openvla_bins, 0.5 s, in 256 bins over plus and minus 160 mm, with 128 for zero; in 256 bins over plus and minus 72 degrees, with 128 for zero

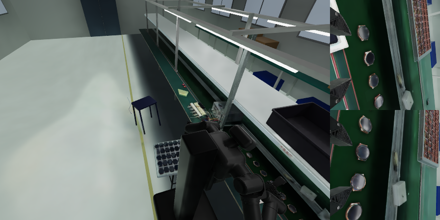R 862 617 1186, 70 28 65, 41 59 -69, 76. L 716 407 1404, 82 45 36, -1 63 -77, 79. Camera 1350, 0 -78 -63

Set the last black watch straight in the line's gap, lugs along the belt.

108 162 50 131 126 117 182 128 128 128 128 128 128 188
